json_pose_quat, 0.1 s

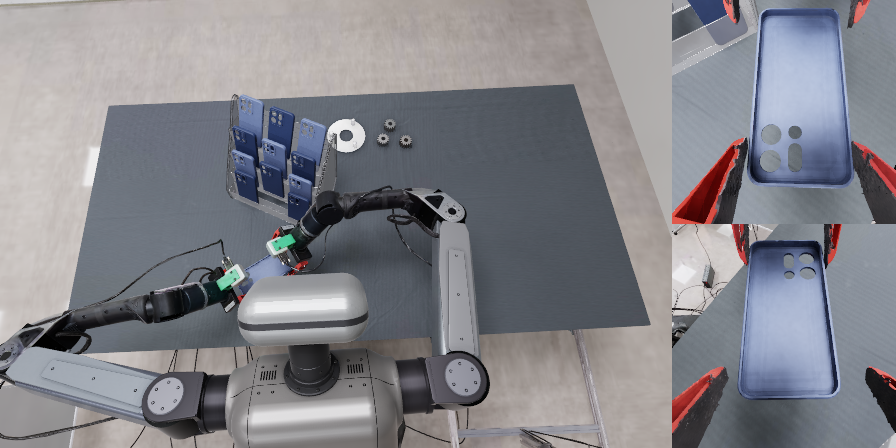R 318 97 162, -32 63 -71, 89 46 1, 94. L 257 199 163, 30 -54 -79, -88 -47 0, 71. Camera 79 -44 1141, 32 -2 -95, -8 -100 -1
{"right": {"position": [0.318, 0.097, 0.162], "rotation": [0.322, -0.479, -0.792, -0.201], "gripper": 0.094}, "left": {"position": [0.257, 0.199, 0.163], "rotation": [0.166, 0.811, -0.485, 0.281], "gripper": 0.071}}

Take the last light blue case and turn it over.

{"right": {"position": [0.312, 0.104, 0.157], "rotation": [0.328, -0.475, -0.792, -0.197], "gripper": 0.092}, "left": {"gripper": 0.058}}
